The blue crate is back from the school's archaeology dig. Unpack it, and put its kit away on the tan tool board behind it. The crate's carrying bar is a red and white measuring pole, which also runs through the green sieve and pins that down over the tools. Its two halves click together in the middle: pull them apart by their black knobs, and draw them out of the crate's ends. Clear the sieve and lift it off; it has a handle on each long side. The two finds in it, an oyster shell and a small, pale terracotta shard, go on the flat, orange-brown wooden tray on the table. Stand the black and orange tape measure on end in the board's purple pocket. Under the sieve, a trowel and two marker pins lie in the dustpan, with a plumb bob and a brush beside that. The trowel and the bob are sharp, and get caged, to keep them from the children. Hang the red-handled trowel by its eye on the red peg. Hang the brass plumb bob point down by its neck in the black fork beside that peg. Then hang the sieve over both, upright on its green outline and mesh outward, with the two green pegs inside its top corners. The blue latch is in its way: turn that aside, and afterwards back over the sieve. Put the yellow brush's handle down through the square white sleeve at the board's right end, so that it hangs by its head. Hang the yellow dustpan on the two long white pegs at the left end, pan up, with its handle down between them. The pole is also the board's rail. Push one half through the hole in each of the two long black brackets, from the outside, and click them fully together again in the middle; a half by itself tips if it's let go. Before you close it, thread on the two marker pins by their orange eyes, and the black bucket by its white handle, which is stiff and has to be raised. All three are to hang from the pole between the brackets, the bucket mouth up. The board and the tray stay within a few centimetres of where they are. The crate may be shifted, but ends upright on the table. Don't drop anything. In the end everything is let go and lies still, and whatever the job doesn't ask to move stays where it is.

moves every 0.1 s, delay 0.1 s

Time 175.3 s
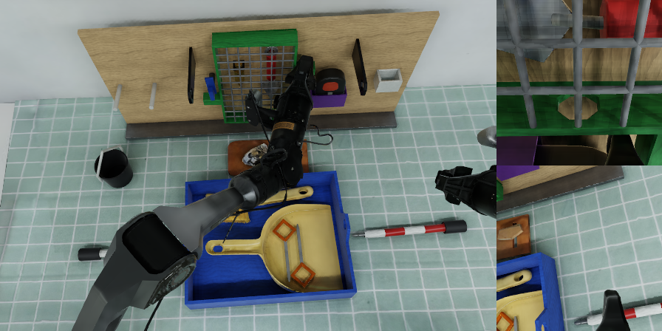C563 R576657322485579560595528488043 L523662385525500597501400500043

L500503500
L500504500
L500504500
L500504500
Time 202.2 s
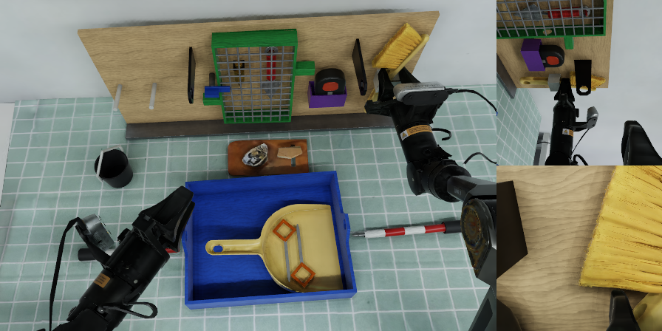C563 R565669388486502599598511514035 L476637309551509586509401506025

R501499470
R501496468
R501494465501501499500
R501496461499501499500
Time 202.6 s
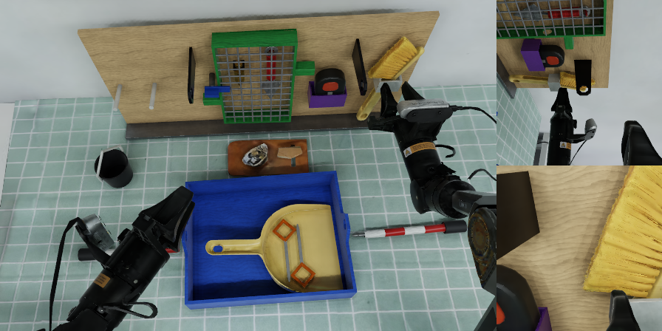C563 R566670380486503599598512514035 L476637309551509586509401506025

R503501453494501500500
R505507446489502501500
R515523463478506509510
R524539484469510515510
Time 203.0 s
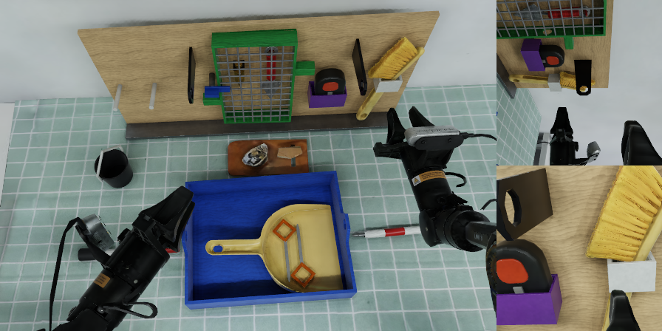C563 R567670363487509599599513511037 L476637309551509586509401506025

R532550495463516522506
R535553495461520524500
R535547488462524524500
R536542481462527524500
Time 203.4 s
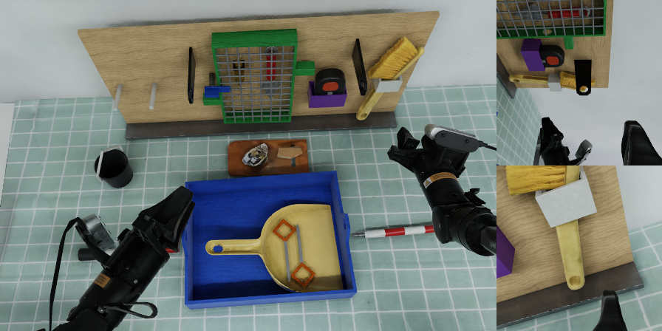C563 R577686359498545589593533485045 L476637309551509586509401506025

R535535471463530523500
R534530463464532522500
R530523454464535520500
R527517449465537519500
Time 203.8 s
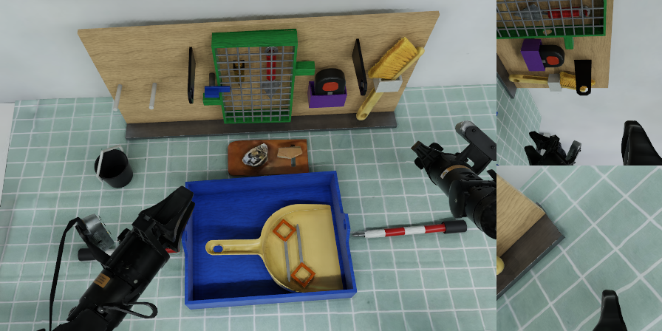C563 R589697350509577563571539441045 L476637309551509586509401506025

R525507442465539516500
R522500437465539513500
R516495438468537510500
R511493441471535508500
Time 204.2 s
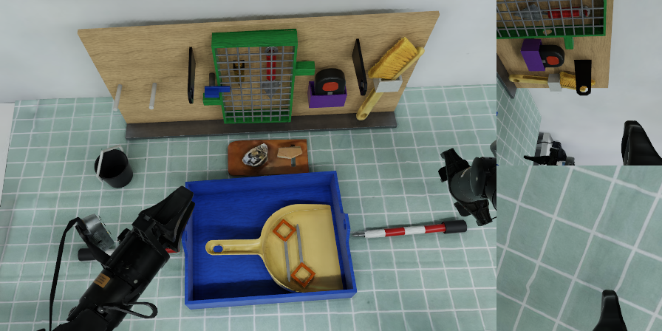C563 R597700333513596525532520407045 L476637309551509586509401506025

R506503460481523504500
R503514478489512502500
R501514491495503500500
R501511493496501500500
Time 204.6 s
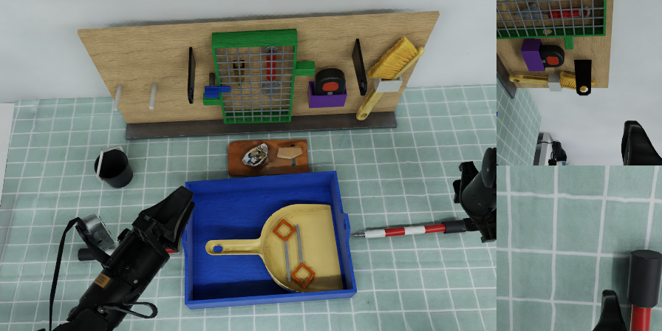C563 R598701322511599504507504400045 L476637309551509586509401506025

R501506494497500500500
R501503494
R501503494
R500503494497500500500
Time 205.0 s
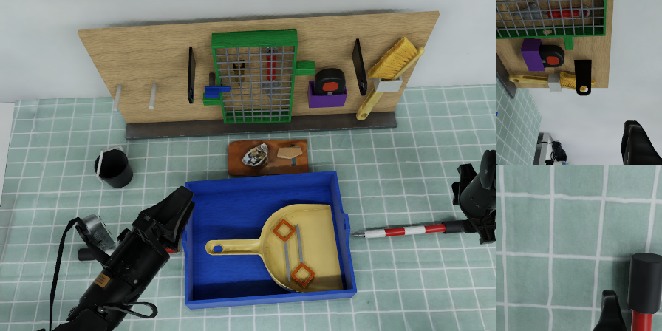C563 R599702322511599504507503400045 L476637309551509586509401506025

R500503494497500500500
R500503494497500500500
R500503494497500500500
R500503494497500500500
R500502494
R500502495
R500501497
R500500498
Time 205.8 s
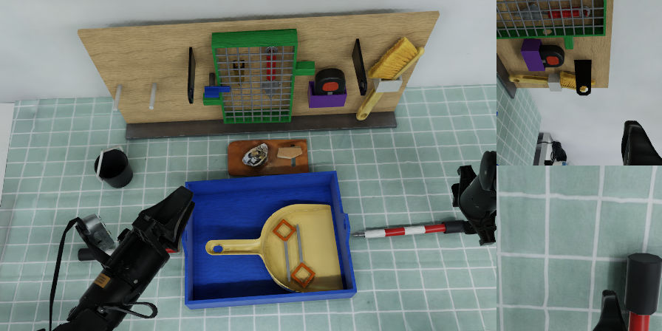C563 R599703321511599503507502400045 L476637309551509586509401506025

hold
R501510498
R501520498
R501526497
R502527499
R502521500
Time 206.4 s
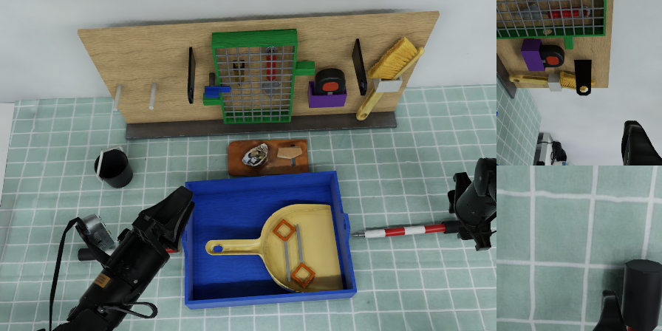C563 R599709320511599501507500400045 L476637309551509586509401506025

R502516500
R501509501
R501504501
hold
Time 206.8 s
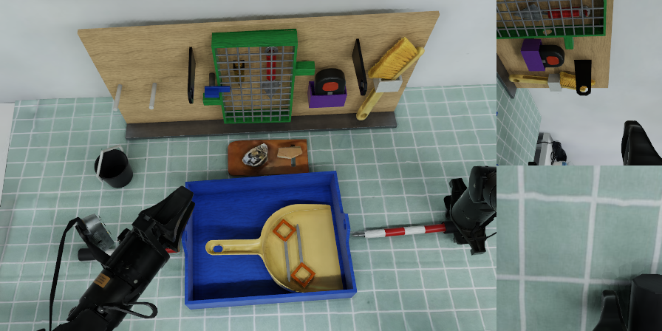C563 R599714320511599501507501400045 L476637309551509586509401506025

hold
hold
R500500500500500499460
R500500500500500499460
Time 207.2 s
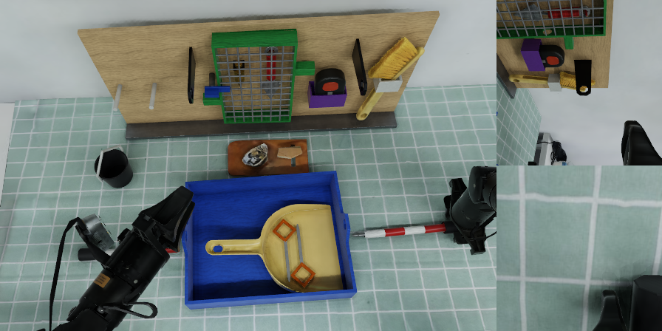C563 R599714320511599502507501400038 L476637309551509586509401506025

R500500500500500500469
R499500500500500500477
R499500500500500500477
R499500500500500500477
R499482500 L491493517510494509510
R499463500 L481485534520488517510
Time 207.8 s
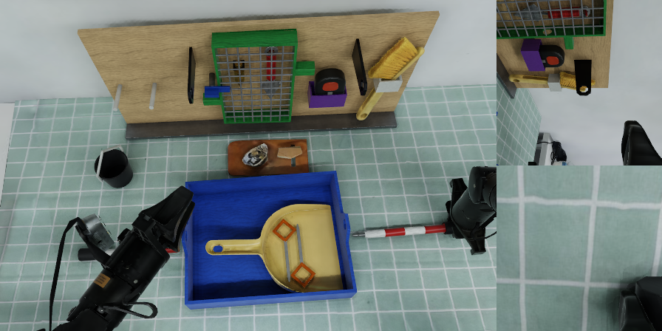C563 R599714320512599502507501400024 L476637309550509586509401505027

R508457517510502497490 L475480545526485524506
R517460535519504494490 L476479546528485528500
R526467554531505493490 L478483543526487530500
R531468568539506491490 L478487540523488530500
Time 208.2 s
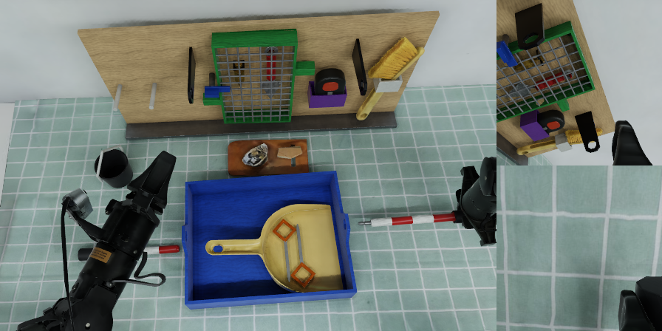C563 R601705323514599507505507400024 L469632321537498593531406486035

R531461574544505492490 L479493538520491531500
R527455573546504493490 L480498537517492531500
R520448567545501496490 L480506535514495532500
R514444561545499498490 L479511533511496532500
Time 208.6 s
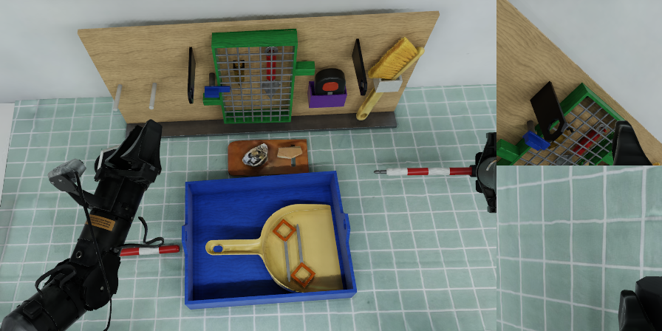C563 R612694347525582552501553415024 L460632336527489596568432473035

R506440552544495500490 L477519531507498531500
R501436546543494502490 L476525530504500531500
R492432537543491505490 L473533526501502529500
R487429530542488505490 L471539523498503528500
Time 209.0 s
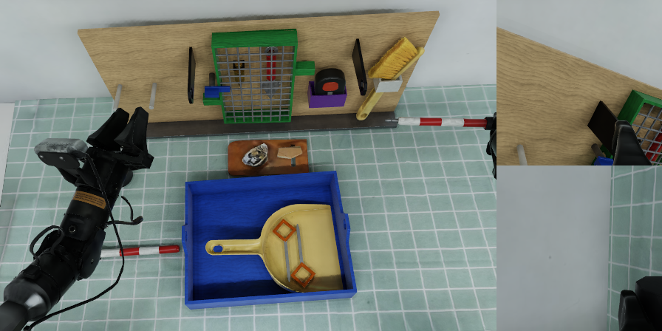C563 R615677364522549584502586449024 L451639346528492596588463471035

R480434519537487506490 L467546517494504526500
R476440511533487506490 L464550513492505524500
R472460505521491504490 L460556506489506522500
R471476502512495502490 L459559500487507520500
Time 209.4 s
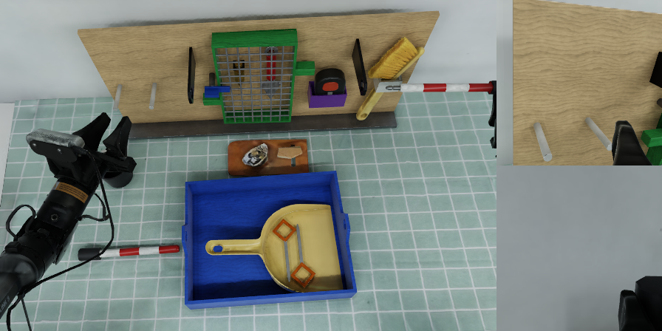C563 R610661371510518598500598482024 L440652351531506595594487470035

R479487501505498500490 L458562490484508517500
R488487500504500499490 L457563483482508514500
R496486500505500499490 L458563474481509511500
R499486500504500499490 L459562467480509508500
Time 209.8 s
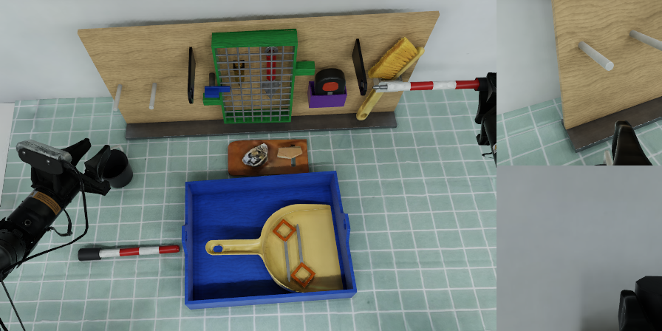C563 R603658372506512599498599488024 L424674348535532588593503462035

R498486500504500499490 L470547470484507504500
R498487500504500499490 L480533475488505501500
R498487500504500499490 L491517486494503499500
R498487500504500499490 L497507494497501498500
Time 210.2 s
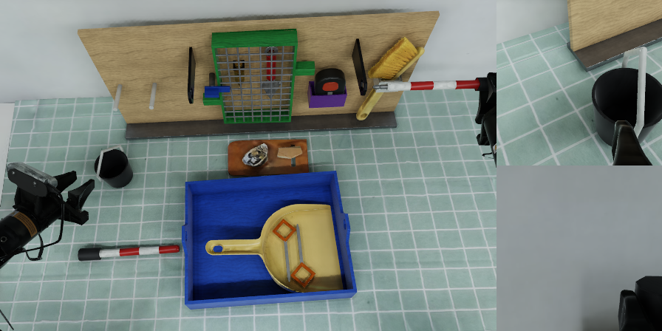C563 R603658372506512599498599488024 L414689339538548579589503455035

R498487500504500499490 L499502498
R498486500504500499490
R498486500504500499490
R498488501504500499490
